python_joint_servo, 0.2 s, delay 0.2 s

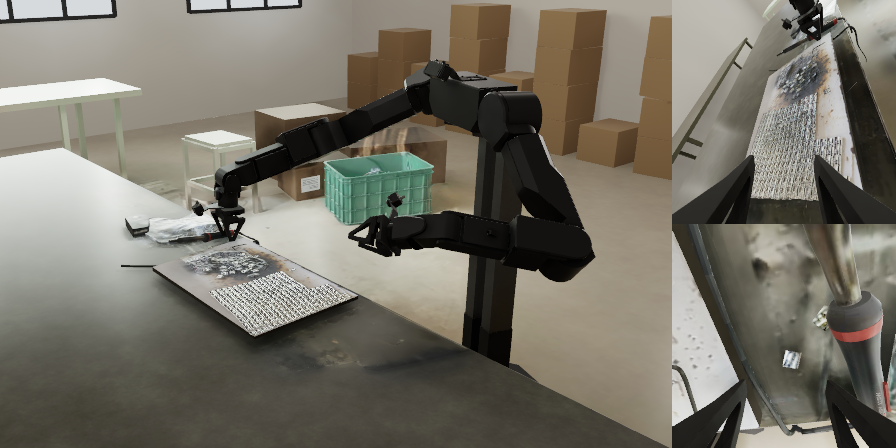R joints -61 24 63 -36 -64 2 74, 603 -298 42, 5 3 -100, 17 -98 -2, 60. L joints 2 -46 -10 112 5 -36 -4, 393 198 181, 65 -70 -28, -67 -37 -64, 46. Camera 991 1683 803, -32 -88 -34, -94 34 0
right.servo_j([-1.064, 0.423, 1.100, -0.628, -1.114, 0.032, 1.283])
right.gripper.move(0.060)
left.servo_j([0.042, -0.808, -0.177, 1.962, 0.095, -0.620, -0.071])
left.gripper.move(0.046)

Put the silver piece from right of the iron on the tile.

right.servo_j([-1.081, 0.410, 1.107, -0.605, -1.104, 0.038, 1.281])
right.gripper.move(0.052)
